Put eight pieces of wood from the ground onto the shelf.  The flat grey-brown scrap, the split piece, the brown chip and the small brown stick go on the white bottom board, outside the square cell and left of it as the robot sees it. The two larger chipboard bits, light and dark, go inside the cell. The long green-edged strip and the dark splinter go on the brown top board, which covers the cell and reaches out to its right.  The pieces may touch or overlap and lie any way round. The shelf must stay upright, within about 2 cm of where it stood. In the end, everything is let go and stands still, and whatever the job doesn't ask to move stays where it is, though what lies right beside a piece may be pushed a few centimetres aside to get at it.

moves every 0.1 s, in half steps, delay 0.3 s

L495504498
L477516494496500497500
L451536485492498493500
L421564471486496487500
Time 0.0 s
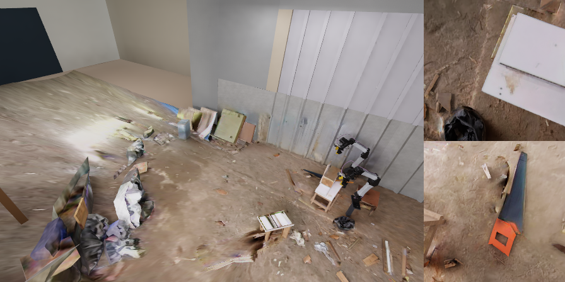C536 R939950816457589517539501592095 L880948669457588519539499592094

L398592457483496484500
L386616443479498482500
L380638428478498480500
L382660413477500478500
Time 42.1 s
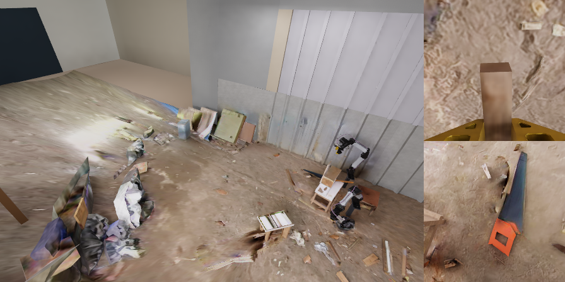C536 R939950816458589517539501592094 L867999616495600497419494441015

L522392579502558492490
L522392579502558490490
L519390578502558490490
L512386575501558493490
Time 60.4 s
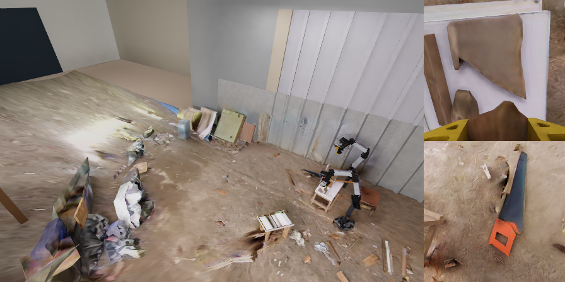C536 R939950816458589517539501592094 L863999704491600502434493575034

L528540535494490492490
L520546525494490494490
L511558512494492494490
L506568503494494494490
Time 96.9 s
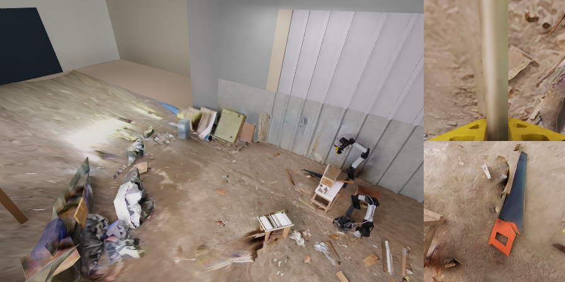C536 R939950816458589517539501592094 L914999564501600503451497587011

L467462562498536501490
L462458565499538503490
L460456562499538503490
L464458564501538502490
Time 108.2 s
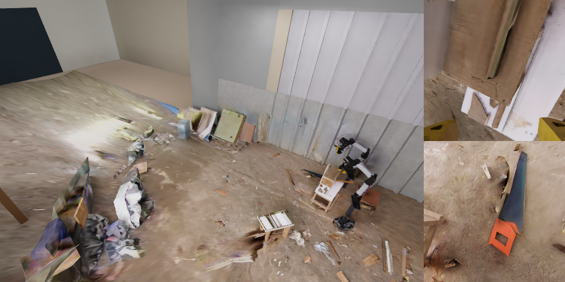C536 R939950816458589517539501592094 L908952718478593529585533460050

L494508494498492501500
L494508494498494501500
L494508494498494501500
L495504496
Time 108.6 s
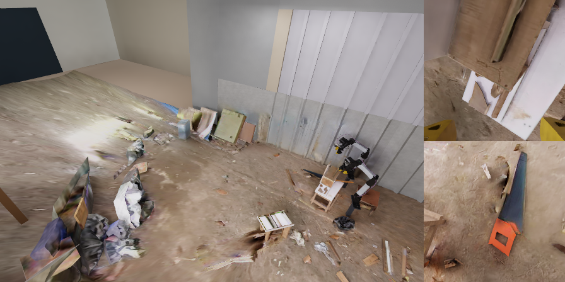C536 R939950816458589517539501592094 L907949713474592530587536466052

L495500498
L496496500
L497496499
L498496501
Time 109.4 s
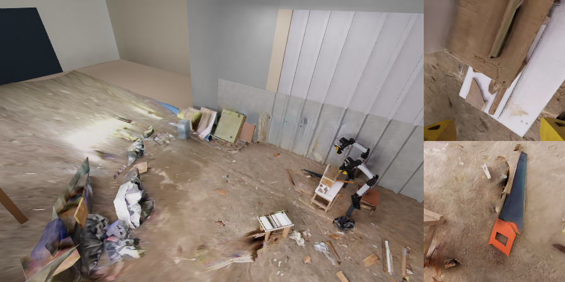C536 R939950816458589517539501592094 L907950712473592528588535468052

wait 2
L498500501502498499500
L491504500502492499500
L477510499503484496500
L461520496503472494500
L445528495504462491500
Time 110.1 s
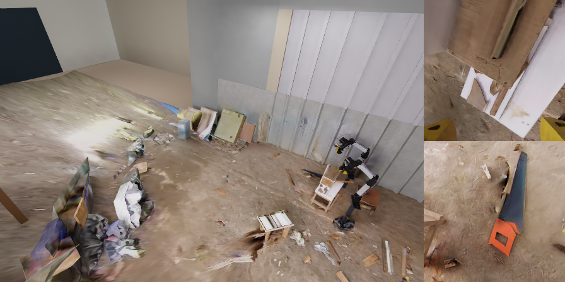C536 R939950816458589517539501592094 L906950713473592529588536469052

L432540495504452486500
L418550494505444484500
L405558487507434483500
L397564477511426483500
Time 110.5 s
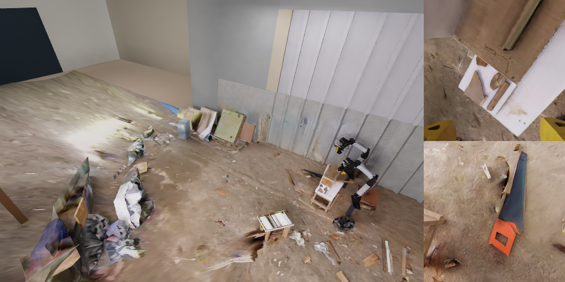C536 R939950816458589517539501592094 L901952711470592527592535483052

L389568466513418482500
L383574454516410483500
L380582439517402482500
L379592421520396483500
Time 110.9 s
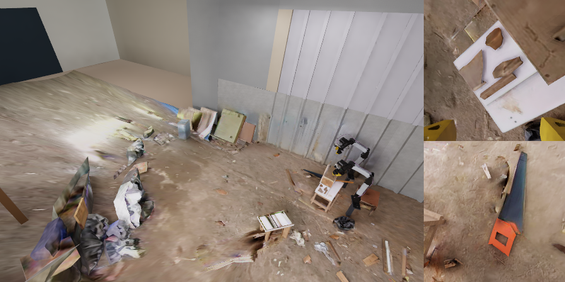C536 R939950816458589517539501592094 L885960706469593518594528518052

L381598403523390483500
L387604385524386485500
L395610370525382487500
L410616355526378489500
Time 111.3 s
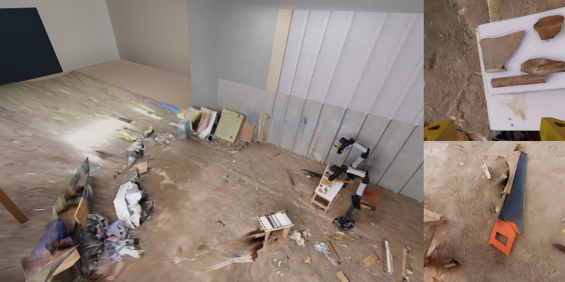C536 R939950816458589517539501592094 L866972693470595508574518565052

L425620341527374490500
L442624327525372491500
L461626319524370494500
L483632314524370494500
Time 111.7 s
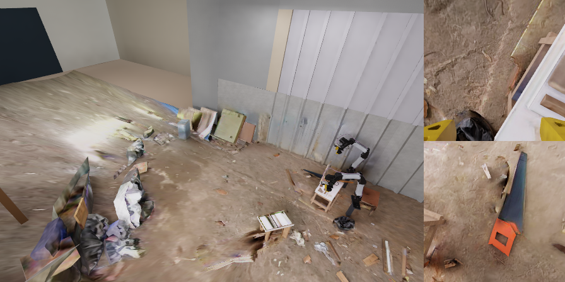C536 R939950816458589517539501592094 L851989669474597499521506598052

L508634315523368497500
L532634316523368497500
L550632322521370498500
L569630332520372499500
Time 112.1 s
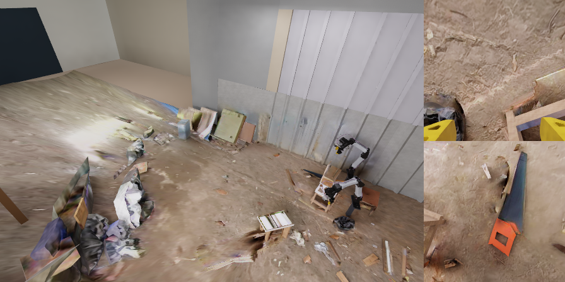C536 R939950816458589517539501592094 L846999637480598493453497588052

L588630345518374500500
L605628361518376500500
L615624376518378500500
L623618394516384501500
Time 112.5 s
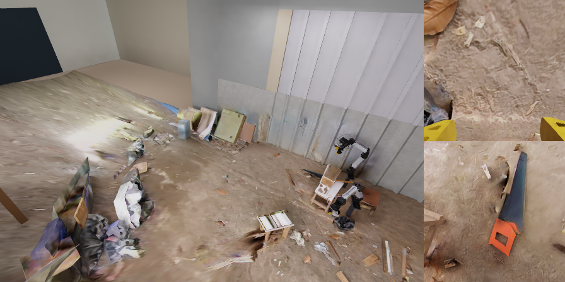C536 R939950816458589517539501592094 L856999605487599491407491537052

L626612413515388499500
L627606433515394499500
L622600449515402499500
L620594466515408499500
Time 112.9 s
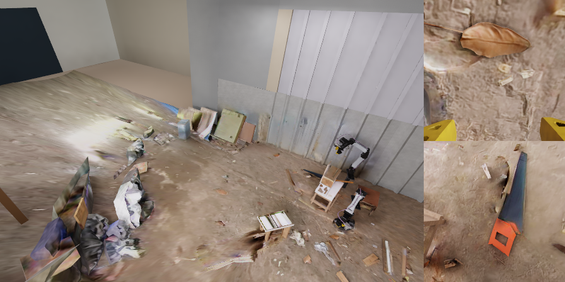C536 R939950816458589517539501592094 L875999583492599490404490473052

L614588480515416499500
L604580492514424497500
L592572503512434498500
L579564512512444498500
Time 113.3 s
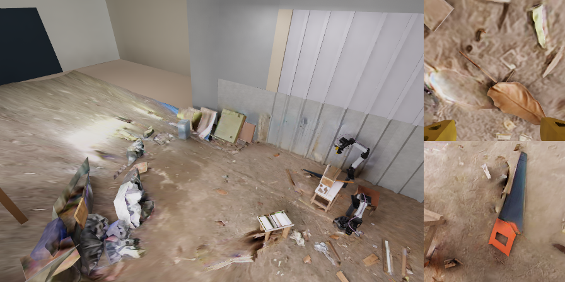C536 R939950816458589517539501592094 L895999571496600492431491428052

L567556519512454498500
L550546521512464498500
L534538525512476498500
L520530530512488498500
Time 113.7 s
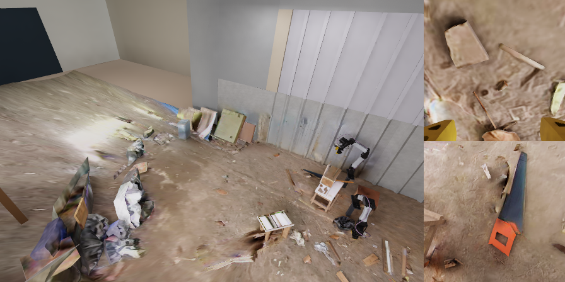C536 R939950816458589517539501592094 L909999568498600492459492409052

L513526534514494497500
L512524535514498497500
L514524535514500497500
L514524535513500495500
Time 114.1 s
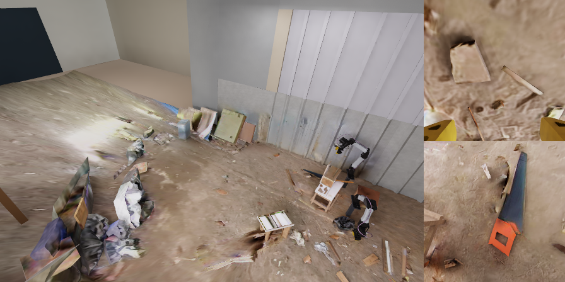C536 R939950816458589517539501592094 L913999566498600492471491405052

L514524535515500494500
L512522532513500495500
L510514524512500496500
L505504513506500499500
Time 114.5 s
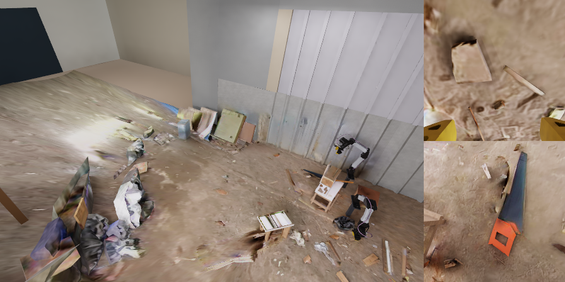C536 R939950816458589517539501592094 L913999566498600492472492404052

L503498505
hold
hold
hold
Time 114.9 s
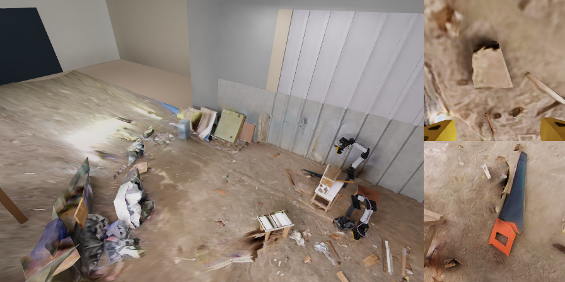C536 R939950816458589517539501592094 L914999570499600497472497404052

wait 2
L497508495496498500500
L496518493494494501500
L496538493490488503500
L498556496490482503500
L499566498490482503500
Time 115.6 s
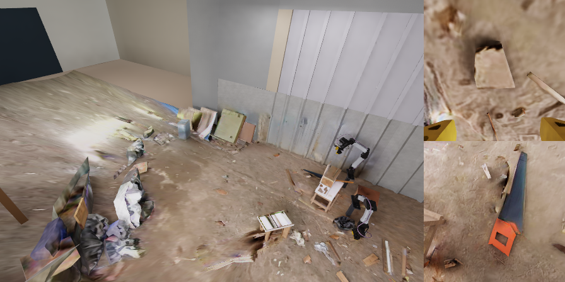C536 R939950816458589517539501592094 L914999571499600498472498404052

L497564495488482502500
L495554487488486502500
L493546483488490502500
L494538480489494501500
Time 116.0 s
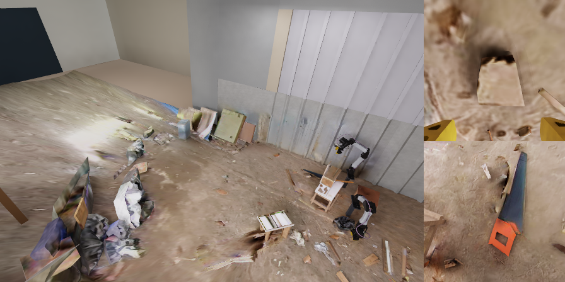C536 R939950816458589517539501592094 L915999572499600497479497402052

L491534475489496501500
L492526477491498500500
L494526485493498499500
L499518494
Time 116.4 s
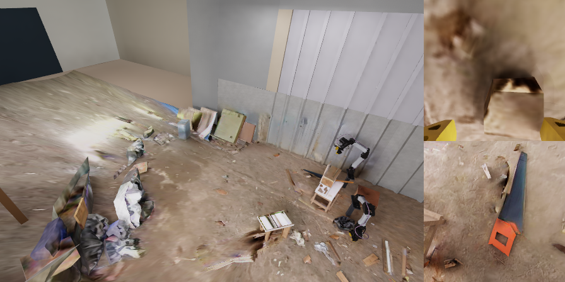C536 R939950816458589517539501592094 L916999574499600496483496402052

L497510490
L496504484495498498500
L496504484493498499500
L496504484495498498500
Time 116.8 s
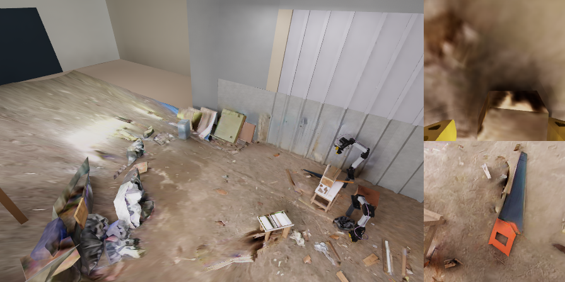C536 R939950816458589517539501592094 L916999573499600496484495401052

L498504488
L499504489
L500504491
L500504496
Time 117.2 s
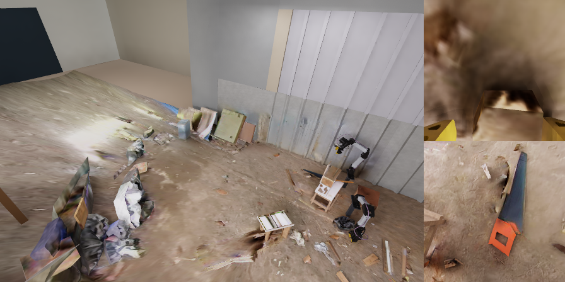C536 R939950816458589517539501592094 L915999573499600495484495401052

L500504496
L500504496497502499460
L500504496497502499460
L501504497498502501462
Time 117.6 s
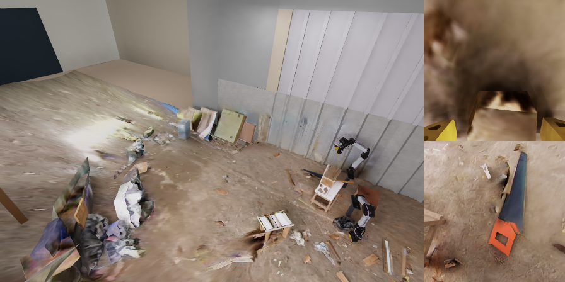C536 R939950816458589517539501592094 L915999572499600494485494401052

L501504497498500501462
L501504497498500501462
L501488497
L501474497
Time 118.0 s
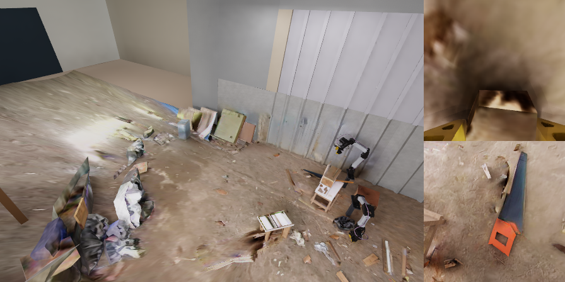C536 R939950816458589517539501592094 L915999572500600495485495401038

L501444497
L501414497
L496376493
L493350486
L493382488
L500428504
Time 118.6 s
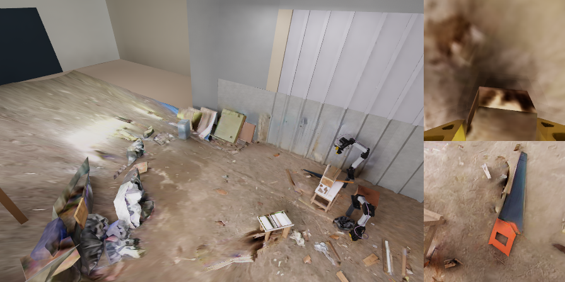C536 R939950816458589517539501592094 L916999573500600494485494401038

L505472522509502500490
L510486531512502498490
L507484526511502499490
L505484522509500500490
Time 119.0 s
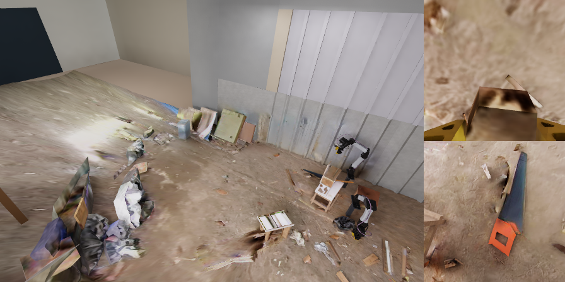C536 R939950816458589517539501592094 L914999568498599488485488402038

L504482516507500501490
L498482505
L493482495
L491488491
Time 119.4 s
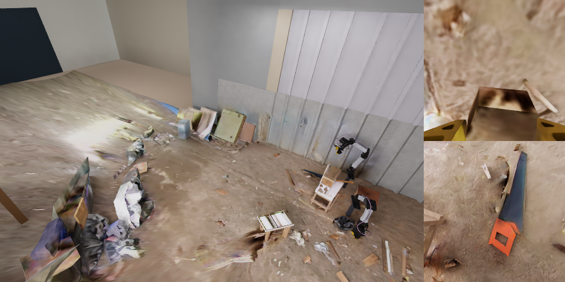C536 R939950816458589517539501592094 L916999572500600493485493401038

L494496497
hold
hold
hold
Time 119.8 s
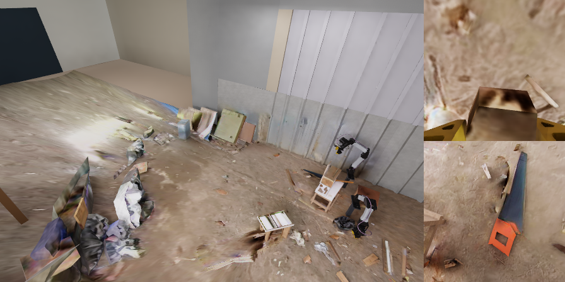C536 R939950816458589517539501592094 L915999572500600493485493401038

hold
hold
L498486501496506502490
L497470504496512505490
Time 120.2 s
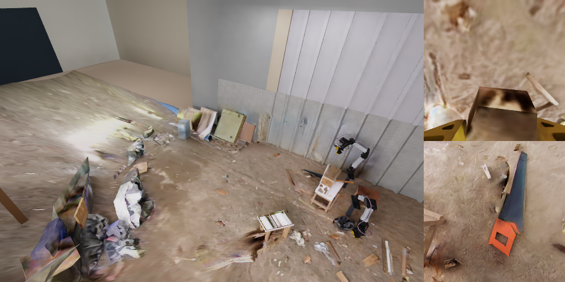C536 R939950816458589517539501592094 L915999572499600494485494401038

L489446517494524510490
L477426526491534516490
L462418547491544521490
L451420565489548522490
L439426577490552523490
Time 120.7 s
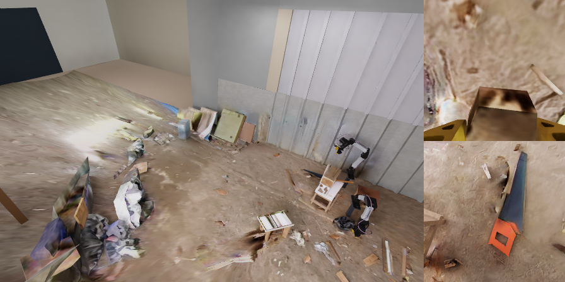C536 R939950816458589517539501592094 L915999575496600493479493403038

L436430584491554525490
L438430583489552526490
L438428583489552526490
L438426585489552526490
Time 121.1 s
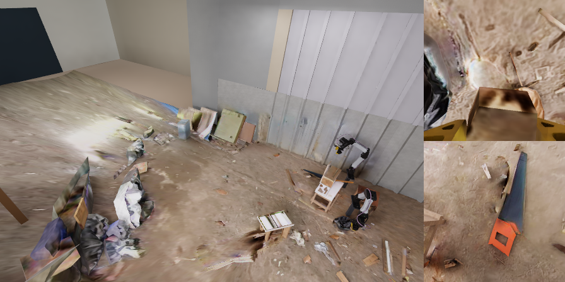C536 R939950816458589517539501592094 L910999586485599492458486410038

L437426586491552525490
L442428592493550524490
L445432597494550523490
L449434600496550522490
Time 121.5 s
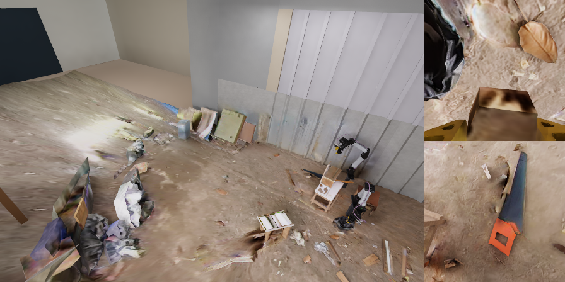C536 R939950816458589517539501592094 L901999600470595492438474426038

L450432601495550521490
L450432601497548520490
L450432601497548520490
L453434600497548520490
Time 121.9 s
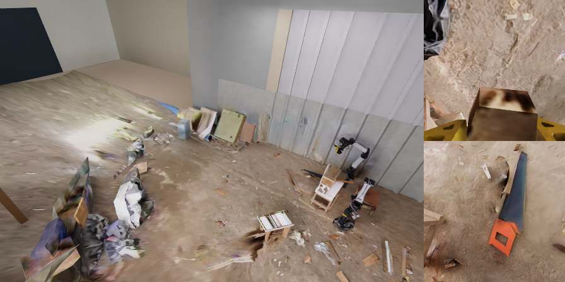C536 R939950816458589517539501592094 L892999615457590497424462447038

L453432600497548520490
L447428596495548521490
L440424593494546523490
L442432587493544526490
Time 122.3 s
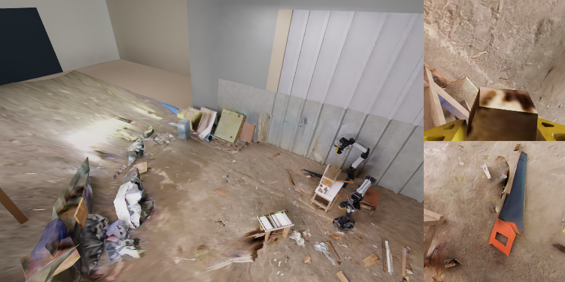C536 R939950816458589517539501592094 L885999631448585507417452470038

L451446583495540525490
L460460566495532521490
L474466566494532523490
L485468569494534528490
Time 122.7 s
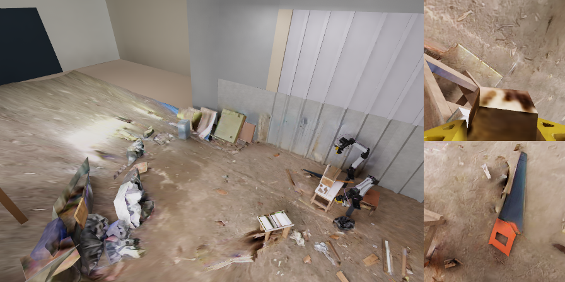C536 R939950816458589517539501592094 L879999646444581519417445493038

L487470561494530528490
L508484562495530525490
L522490563494532523490
L532492565494532523490
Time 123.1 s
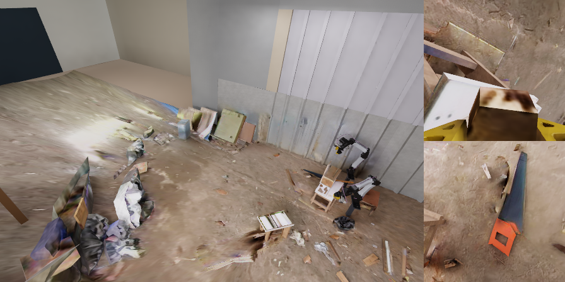C536 R939950816458589517539501592094 L878999658443577527421439508038

L534486568495534525490
L534488568494532523490
L535490565495532521490
L538492564495530521490
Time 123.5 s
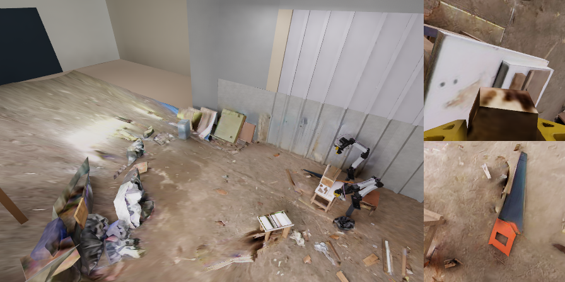C536 R939950816458589517539501592094 L883999667442574534428434521038

L539494561495528521490
L541498560494526519490
L539498561496522518490
L536498560498518517490
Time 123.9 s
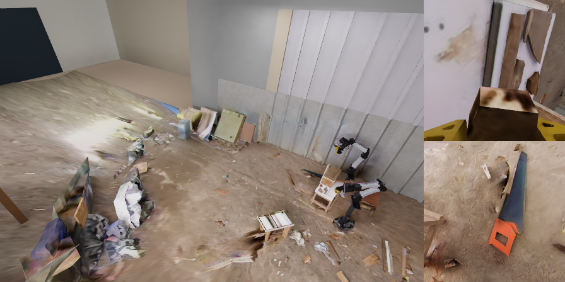C536 R939950816458589517539501592094 L893999680443568546442427537038

L533498557498514517490
L525498559504506516490
L519496565509498518490
L510490565517492518490
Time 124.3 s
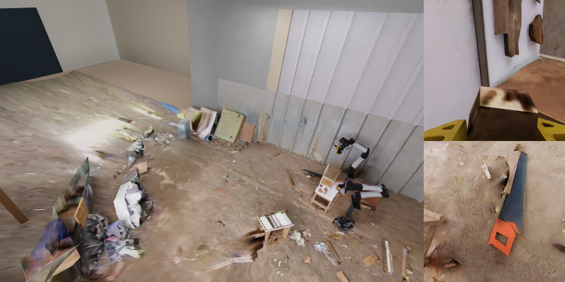C536 R939950816458589517539501592094 L903999691448565556457424549038

L498484560521484518490
L487480552525478516490
L482478548525476516490
L482476543525478514490
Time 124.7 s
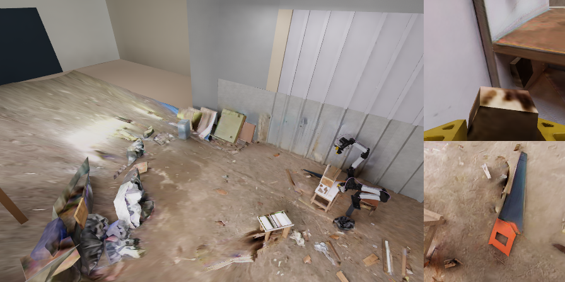C536 R939950816458589517539501592094 L911999700453564560465424554038

L482472539525480514490
L478470527522484511490
L482470525522486511490
L484474525519488510490
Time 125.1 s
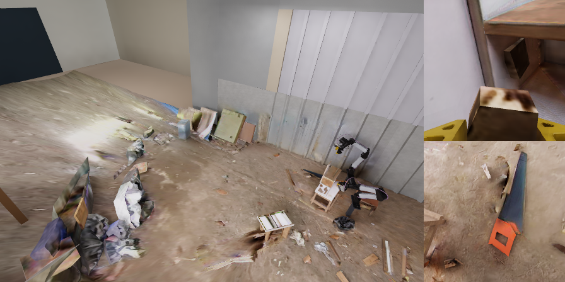C536 R939950816458589517539501592094 L914999707448560561465420549038

L492480527518490509490
L493484526517490507490
L493482526517490507490
L490480523517490507490
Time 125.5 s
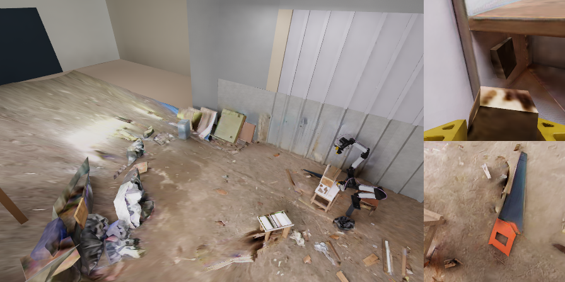C536 R939950816458589517539501592094 L914999710445556562466417544038

L487478518515490508490
L487478514514492506490
L488478511514492506490
L489480510512494505490
